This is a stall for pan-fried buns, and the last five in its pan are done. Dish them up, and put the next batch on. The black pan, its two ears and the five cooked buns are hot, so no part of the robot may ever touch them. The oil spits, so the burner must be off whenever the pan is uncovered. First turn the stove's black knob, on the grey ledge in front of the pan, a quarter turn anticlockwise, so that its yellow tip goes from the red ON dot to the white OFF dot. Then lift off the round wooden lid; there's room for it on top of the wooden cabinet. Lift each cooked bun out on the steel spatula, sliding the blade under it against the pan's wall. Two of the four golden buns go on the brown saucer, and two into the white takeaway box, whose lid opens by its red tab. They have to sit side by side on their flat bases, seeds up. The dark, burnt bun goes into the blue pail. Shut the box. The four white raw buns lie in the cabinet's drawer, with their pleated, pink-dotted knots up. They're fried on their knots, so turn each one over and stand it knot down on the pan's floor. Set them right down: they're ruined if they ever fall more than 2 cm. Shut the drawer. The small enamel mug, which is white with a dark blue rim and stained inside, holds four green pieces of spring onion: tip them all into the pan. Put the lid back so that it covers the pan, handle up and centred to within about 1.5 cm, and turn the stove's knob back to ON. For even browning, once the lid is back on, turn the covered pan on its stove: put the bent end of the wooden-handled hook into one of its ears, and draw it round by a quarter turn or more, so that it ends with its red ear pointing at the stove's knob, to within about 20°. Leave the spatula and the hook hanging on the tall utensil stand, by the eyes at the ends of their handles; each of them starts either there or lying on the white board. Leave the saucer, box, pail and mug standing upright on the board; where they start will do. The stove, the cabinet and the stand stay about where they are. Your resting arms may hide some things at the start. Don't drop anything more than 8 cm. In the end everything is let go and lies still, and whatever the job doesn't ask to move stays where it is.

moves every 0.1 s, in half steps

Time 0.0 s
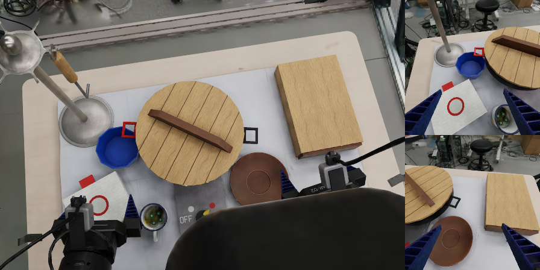C575 R554693287474557577594499533104e594630174 L448693267497556583600500503104e455632148

R500502498495498505460 L493506503495498497460
R501504496488498510460 L489512506489496492460
R503502496480496516460 L477514514482494486460
R503502495477494524463 L471522514477492483474
R507502495475494523475 L465520519475492483486
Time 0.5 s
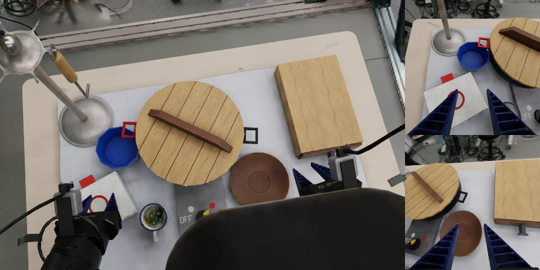C575 R554694284462564566592520534039e607628182 L444699268501569572599488510047e449639155

R507508495473494521490 L465524519475492483500e424538560
R505506497474496519500 L463526521475492483500e423532566
R503506496474496517500 L466528517473492482500
R497506495472498515500 L464526517473490482500
R493506496471500512500 L461526519473490482500
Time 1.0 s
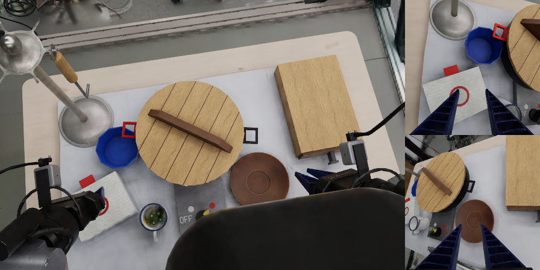C575 R553696282448571547585544528034e622623198 L437706272510584553594475522045e433647172

R484504497472504508500 L461528519473490482500
R480502498473504505500 L461528519473490482500
R470500498471506502500 L464528515473490482500
R465500499467508499500 L464528517473490482500
R457496501468508496500 L464528517473490480500
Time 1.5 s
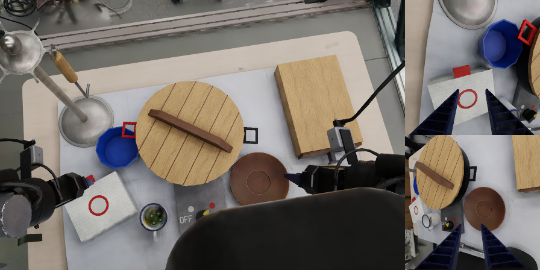C575 R547697280449581529586551508034e622630213 L429713275522592532586466537045e422649190

R453494501469508492500 L464528517473490480500
R449496502469510490500 L469522512479492485500
R447496501469510490500 L478516510484494491500
R447500497472510488500 L489508504493498494500
R447506491472512486500 L498502502
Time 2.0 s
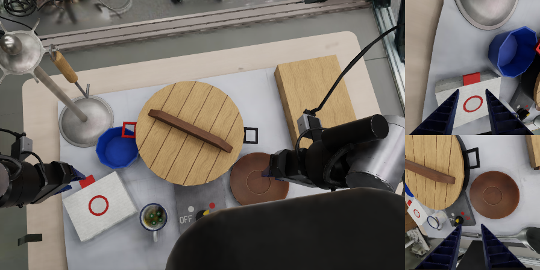C575 R535697279460591509590541484034e612641235 L424717278530593521581463546045e418647203

R440516484477514485500
R439522479479516483500
R439530469485516483500e436520552
R443534468490516482500e444514544
R457528471493510486500
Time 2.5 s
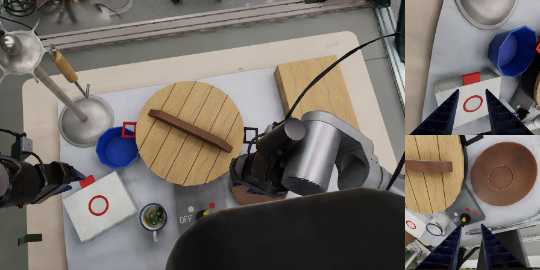C575 R520703273474597500591524465034e595648249 L424718277531593521581463546045e418648203

R459528471497512487500
R457536469497516483500
R449538459495516483500e440510524
R454538464497516483500e445502530
R461534472501510484500
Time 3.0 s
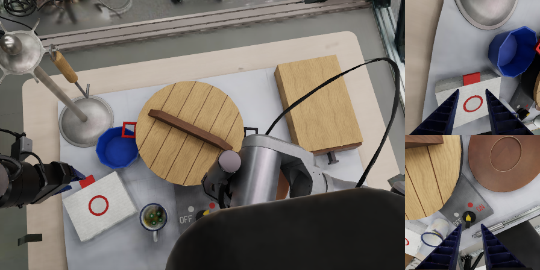C575 R509712265488599500587510452034e581652253 L424717278530593521581463546045e418647203

R467528473498510487500
R476524479498508489500
R482520486500508492500e474490527
R484514489499506494500e482484537
R489512494501502494500
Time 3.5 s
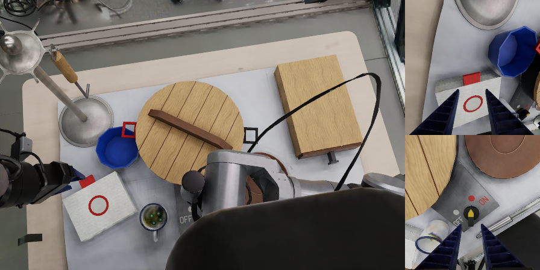C575 R503717260496600500584503445034e572651256 L424717277530593521581463546045e418647203

R489510492501502494500
R489508492501504496500e487488524
R493508494e489482533
R496508499501502496500
R495508497
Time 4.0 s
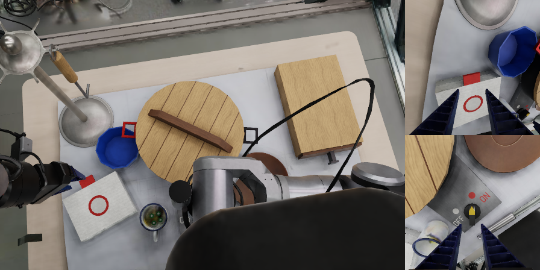C575 R501719258499600500582501443034e568649260 L424717277530593521581463546045e418647203

R493506494499502496500
R498504500e494486521
Re499486522
R503500505
hold
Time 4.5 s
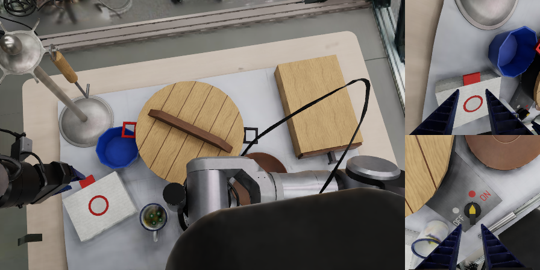C575 R500719258500600500582500443034e566648262 L424717277530593521581463546045e418648203

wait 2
R502510500 L502508502
R502518500 L504514503
R506536501 L511530506
R508550500e507498504 L518542510
R510544500e507496506 L521546508
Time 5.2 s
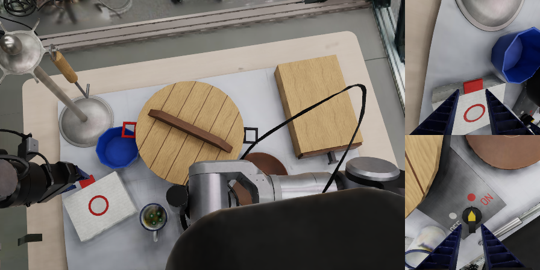C575 R501726257500600500582500442034e567648262 L425724279530593521581463546045e420649205

R509528504 L519544508
R504514503500500500466 L515534507
R502506500500500500466 L513524505
R502502500500500500480 L507512504500500500460
R502502500500500500489 L506504501498500500460
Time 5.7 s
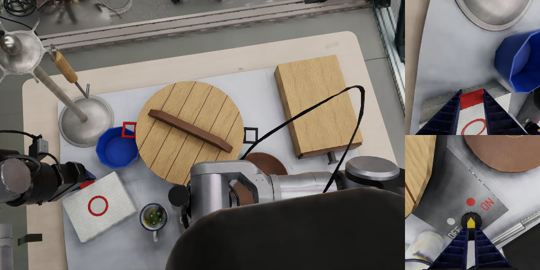C575 R501729258500600500582500443012e567648262 L427730280530593521581463546035e422650207

R502502500500500500489 L504502501498500500466
R502502498500500500489 L504500501500500500466
R502502498500456500490e490482527 L504500501500500500466
R502502500500410500490e481470541 L504500501
R504502501500394498490 L504492499507500504490
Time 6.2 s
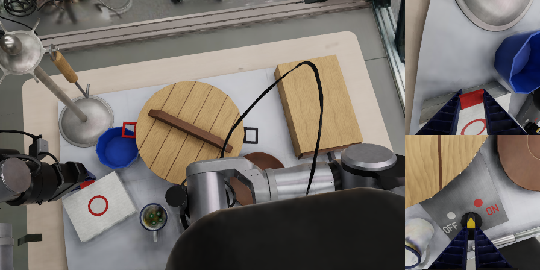C575 R501729258499600500598501481012e565644267 L427730280530593522581464546035e422650205

R504502499500396498490 L507484497514500509490
R504502499500396498490 L509470496523500515490
R506502499500394498490 L510460492531502519490
R506502499500394498490e476480516 L513458488533502519490
R506502499500396498490e479484512 L513458484533500519490
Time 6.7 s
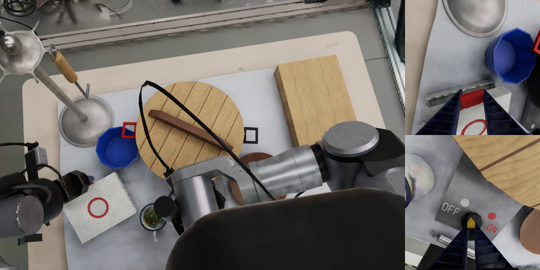C575 R500729258499600500570501572012e558638274 L428722279516589544586466538035e428651187

R506502499500442498519 L514460482533500519490
R506502501500486498519 L514460480533502519490
R506502501500500498515 L517462477533500519490
L520464473533500519490
R502478502 L522468472531500517490
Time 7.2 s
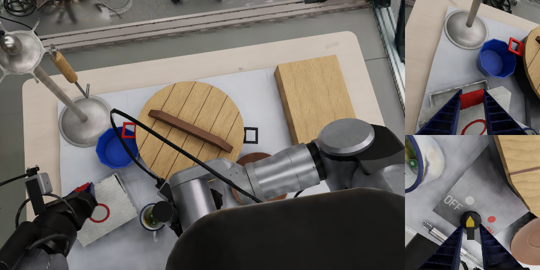C575 R502728258500600500558500582029e557636275 L431711274501573569592472528035e442646165

R502454502 L523470470531500517490
R494436511501498504520 L520474471529500516490
R492432521503498507520 L520480471525500515490e527458450
R493442523503498505511 L517486477518500510490e513466466
R488462538504496509500 L519490477516500509490
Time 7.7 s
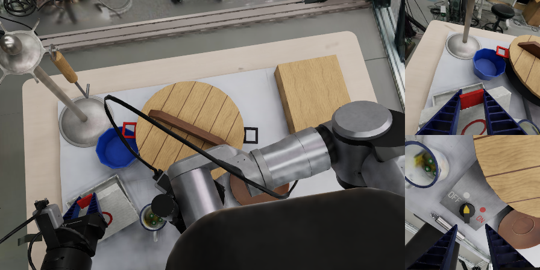C575 R501715262497600501556501583049e560630280 L434705268492554584595480522035e451636152

R486474560507494514500 L517488479520500512490
R486476571509494514500 L519490475520500510490
R484478570509494514500 L519492475520500510490
R481480572509494514500e529492506 L519494475520500512490
R483482574509496514500e530496502 L519496475520502512490
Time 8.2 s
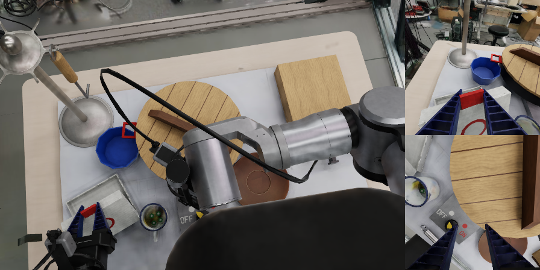C575 R497709279485599508551501586049e566626283 L438702263487535593597487519035e453632148

R491490543504500509500 L511498484513502507490
R493490545504498509500 L512500482513500507490
R486486558505494513500 L517498479516500509490
R486482577509496514500 L521500476518500510490
R492488549506498509500 L515502485511500506490
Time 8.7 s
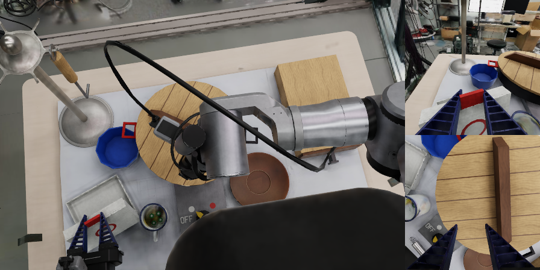C575 R494706292475596513547501588049e572623284 L440700258484520597598493517035e454633148

R492488547506498509500 L513504484513500507490
R488484561508494512500 L516502481518502510490
R487482575507496514500 L519504477520500512490
R490488549504498509500 L513506486511500506490
R494490542505500507500e509504496 L519508479516500509490e493526523
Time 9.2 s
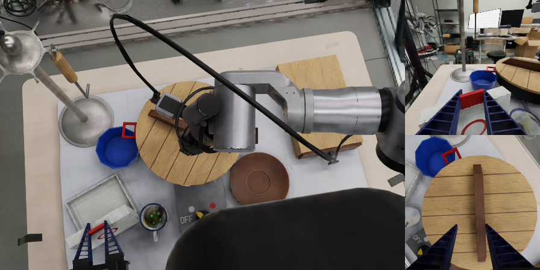C575 R491703305466592516544500590049e575621285 L443699253483503599599499517035e456637152

R489488545506496509500e511506496 L525506468525502515490e494544542
R495492536505500507500 L521510478516502509490
R501498515 L515510489511500506490
L515508487513500507490
L512508492507502504514
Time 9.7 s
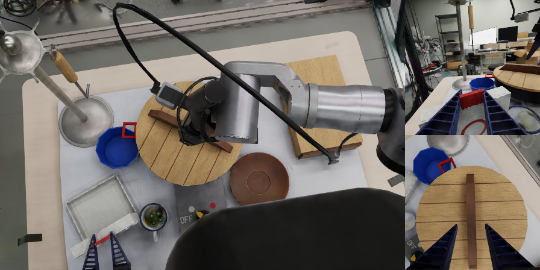C575 R490701310462591518543500590049e576622285 L446699248484486598598506517036e456644159

L506508499500502500511e488506508
L504506501498500500509e485500501
L506500501
L508502489
L507502477
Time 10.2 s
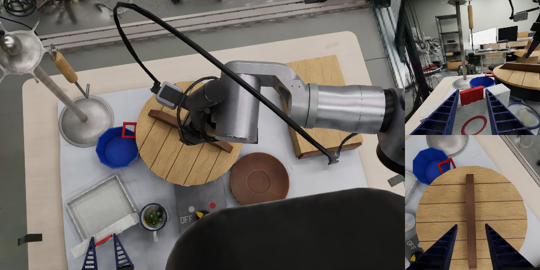C575 R490701310462591518543500590049e576622285 L446700246484486598598507517045e454645160

L509504475
L507504485
L506504489
L508502489
L508502489
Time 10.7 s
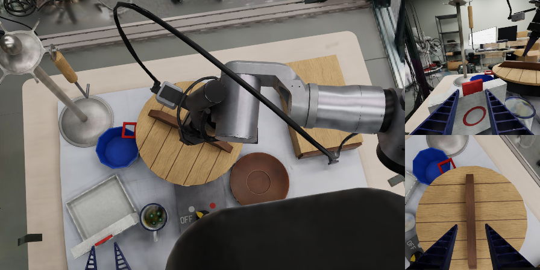C575 R490701311462591518543500590049e576622285 L447701242484486598598507517045e454645160

L508502489
L506502489
L508502489e494500501
L508502491
L507502497
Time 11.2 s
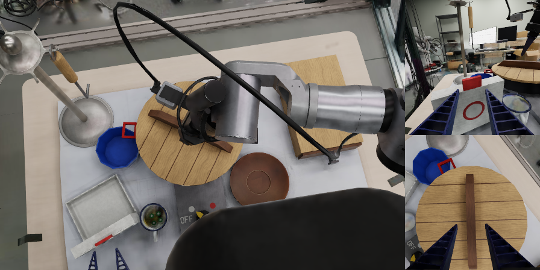C575 R490701311462591518543500590049e576622285 L448701239484486598598506517045e454644159

hold
hold
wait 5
R500512498 L513504497494504501500
R500522498 L526506493487508503500
R503546496 L546510487480514510500
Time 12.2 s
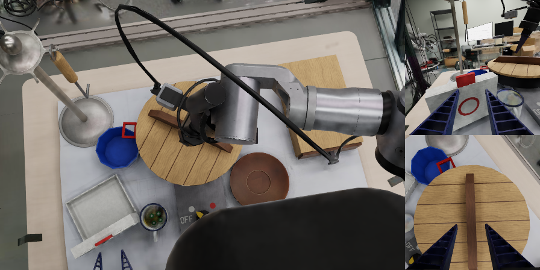C575 R490704311462590519543500590049e575623284 L452703239488493599599510512045e453642157

R502560498498498500500 L559512483475518513500
R505554495 L560514484471520512500
R504538499 L558512485471522512500
R502518498500498500460 L553508490473522511500
R502506498500498498460 L548508494475522511500
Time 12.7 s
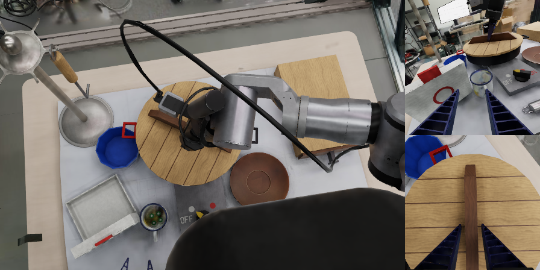C575 R490713310461591517542501591027e574627282 L466708235507518598597521489045e450630147

R502500500500500498464 L541504498478526510500
R502500498500500500483 L535504501476528507500
R502502498500500500483 L529502506476528507500
R502500500500500500483 L529500510478528506500
R502486500 L526500512478528506500
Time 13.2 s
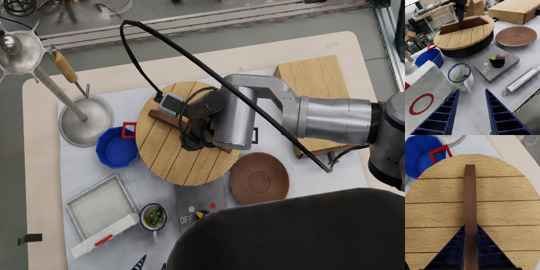C575 R490713310462591517542500591018e575627282 L475711235528541587589522460045e439622145

R502470500 L526500512478530506500
R526462512502504500490 L526498513480530506500
R549464520502510500490 L526500512480530506500
R569482524500514500490 L524500511483526505500
R565492522500514502490e556502485 L520498510485522503500
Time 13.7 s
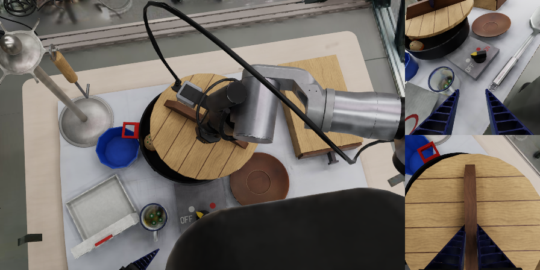C575 R501708314464591521549500587018e584623282 L480712236545558568575516436045e425621151

R565496522500514502490e553504480 L519498508485520503500
R565496523500512500490 L519498508485520503500
R564494525502512500490 L518498510487520503500
R565494523502514500490 L519500508487520503500
R567496522500514500490 L519500508485520503500
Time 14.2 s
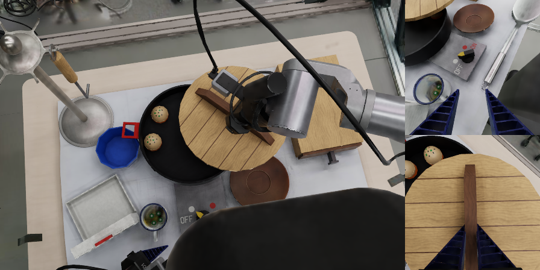C575 R519708319467591525560500580018e596622278 L484714237553568550563508422045e414624162

R567496524500514502490 L519500508485520503500
R566494526502514502490 L518500510487520503500
R567496524502514500490 L519500506487520503500
R565496523500514500490 L519500506487522503500
R567496524500514500490 L519502506487522503500
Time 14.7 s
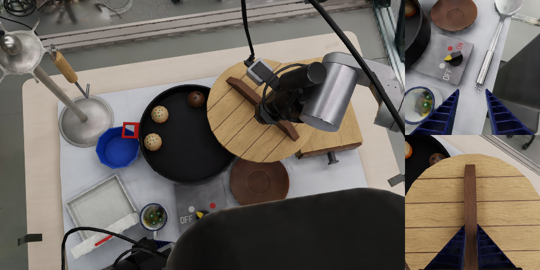C575 R536708325470591529570500572018e606618273 L489715238558576529548498412045e407630178

R570494529502514500490e533494476 L525506507491522506500
R570496527502514500490e532496476 L532512504494522507500
R569496524500514502490 L536514501495522505500
R570496527500514500490 L541522498499522506500
R572496529502516500490 L547526499505524505500
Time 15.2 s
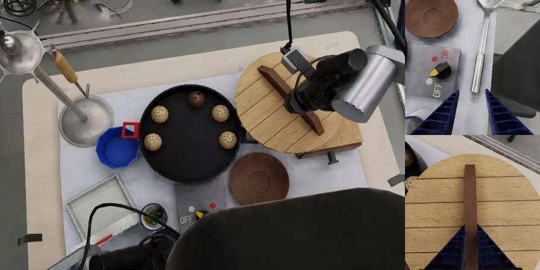C575 R554708331474591533578500562018e613616269 L498719238558580515530496405045e409638190

R568496526502514500490 L552528494505524505500
R568496526500514500490 L540524496505518505500
R560496525500512500490 L529516498503512505500
R552496523502510500490 L517512497501508504500
R541496519502510500490 L516508499502506500500
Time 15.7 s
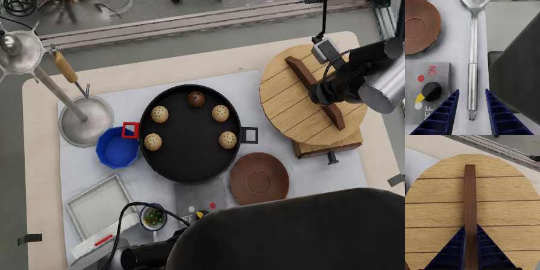C575 R569708336477591535584500554018e617613266 L506723238557582510517500402045e416645195

R530496514500506500490 L511506498502506500500
R516504509500504500490 L504502501
R511510508
R507512506
R507512504e497516493
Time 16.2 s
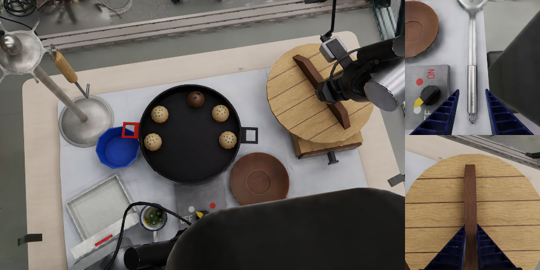C575 R573710338478591536586500552018e617613266 L507724238557582509515501401045e416646196

R505510503500502500490e497514493
R503508505
R505506507
R505506505
R504504503
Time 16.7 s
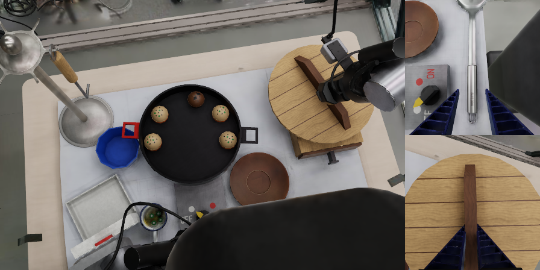C575 R574713338479591536586500551018e616616265 L507724238557582509515501401045e416646196

hold
hold
R498498502
R498498502
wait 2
R498504502 L508510502
R497510504 L514520503
R497518504 L524536503499502496500
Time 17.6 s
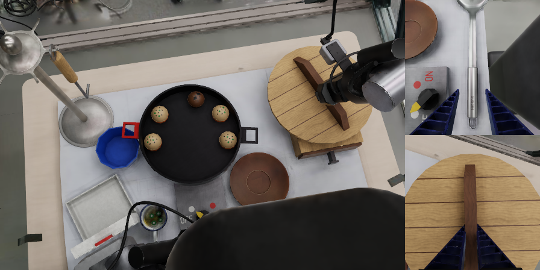C575 R574714338479591536586500551018e615617265 L509727238558581509515501401045e418648197

R499524506 L530546504499502494500
R499522506 L525546505
R499516504 L524540501498502498500
R501506504502502500528 L516526501
R500504500500502500528 L508518500
